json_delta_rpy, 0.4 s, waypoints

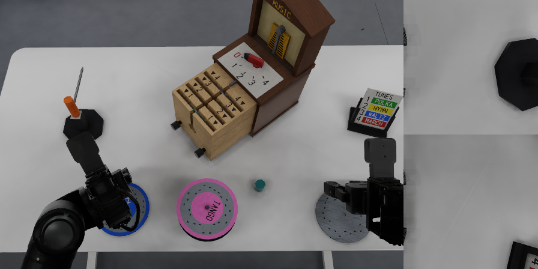R 416 -332 18, 50 0 -87, 1 -100 0, 44. L 423 227 19, 43 26 -86, 51 -86 0, 44. Camera 139 -4 858, 44 1 -90, 0 -100 -1

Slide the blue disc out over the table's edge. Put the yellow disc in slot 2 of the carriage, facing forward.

{"right": {"position": {"x": -11.3, "y": 0.4, "z": -10.7}, "rotation": {"roll": 0.3, "pitch": -0.1, "yaw": -0.3}, "grip": 0.47}, "left": {"position": {"x": -12.1, "y": -6.3, "z": -11.6}, "rotation": {"roll": 0.1, "pitch": 0.2, "yaw": -0.1}}}
